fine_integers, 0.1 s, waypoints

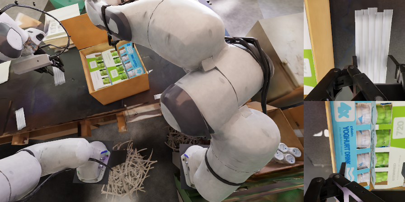R 545 119 283, -4 12 -99, -37 92 13, 88. L 405 470 263, -1 0 -100, -42 91 0, 51. Camera 43 -70 825, 35 5 -94, 4 -100 -4
54501,11941,28343,5974,-30590,-2031,8765,40453,47003,26292,6680,-30642,-42,5120

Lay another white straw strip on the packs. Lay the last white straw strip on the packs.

54081,11629,27928,6535,-30306,-2340,8813,40498,46963,26310,6647,-30666,-46,3868
